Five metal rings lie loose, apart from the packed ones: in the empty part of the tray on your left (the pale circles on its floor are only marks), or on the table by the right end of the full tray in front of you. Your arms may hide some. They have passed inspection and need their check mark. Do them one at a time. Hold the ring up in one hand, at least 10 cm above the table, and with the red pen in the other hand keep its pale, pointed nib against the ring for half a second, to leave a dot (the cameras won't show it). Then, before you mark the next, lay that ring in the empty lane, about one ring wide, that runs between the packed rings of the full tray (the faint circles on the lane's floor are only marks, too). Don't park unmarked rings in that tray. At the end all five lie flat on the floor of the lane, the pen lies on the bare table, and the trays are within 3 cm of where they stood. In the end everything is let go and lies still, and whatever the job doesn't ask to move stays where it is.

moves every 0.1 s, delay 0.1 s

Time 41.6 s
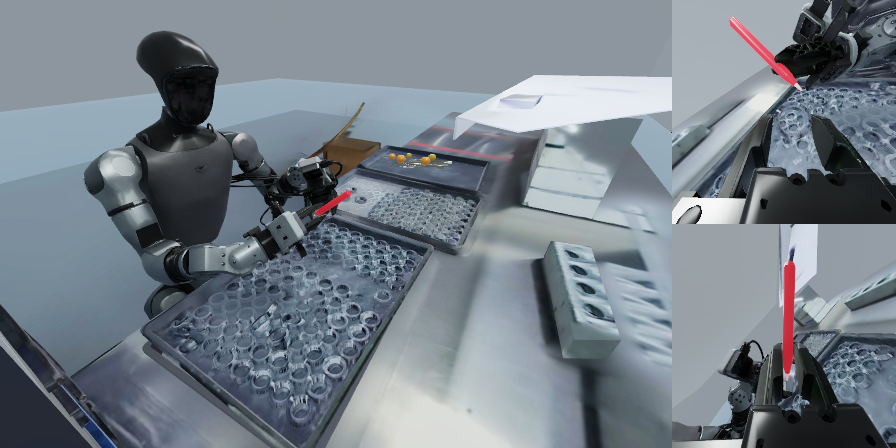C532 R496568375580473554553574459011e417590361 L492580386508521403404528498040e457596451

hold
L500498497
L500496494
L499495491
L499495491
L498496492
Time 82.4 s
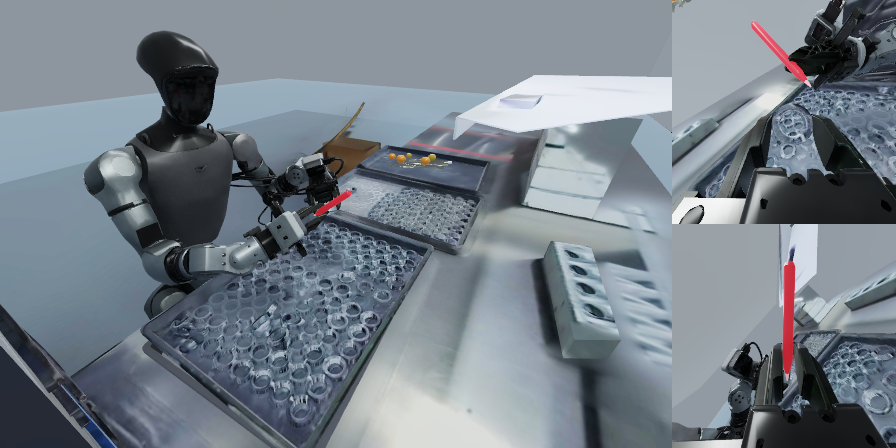C532 R496568375580473554553574459011e417590361 L494579388512517402404527493042e455597453

L496506493502504500490
L499504498
L500504501
L500504501
L500504501
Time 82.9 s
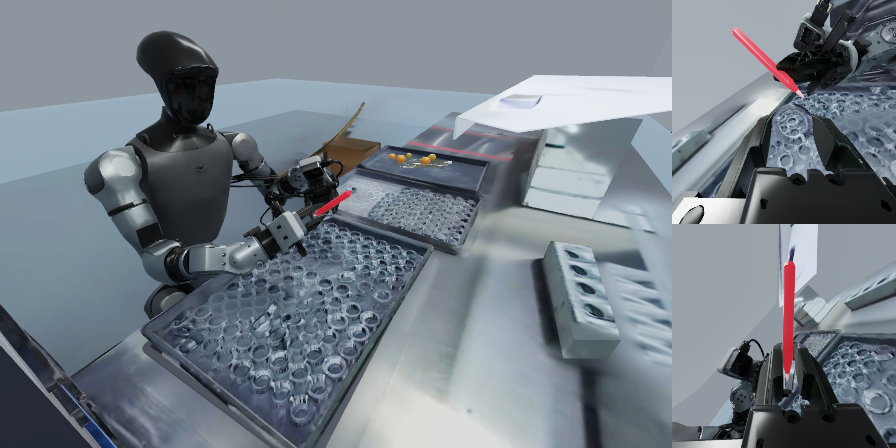C532 R496568375580473554553574459011e417590361 L492579385507517402404529498042e457596451

L500503501
L500503501
L500503501
L500504501
L500504501
L500504501
L500504501
L500504501
L499501498
L499498494
L498496492
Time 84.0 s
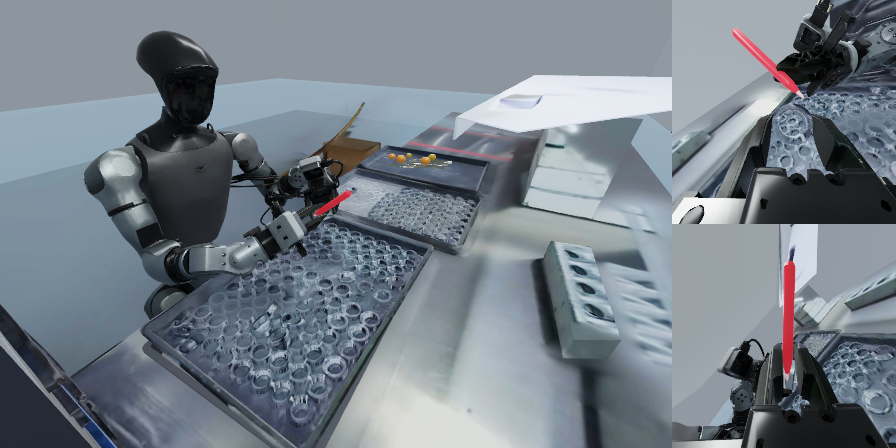C532 R496568375580473554553574459011e417590361 L492578384506517402404529499042e457596451

L498497492
L498499493
L498500494
L497500496
L497501498
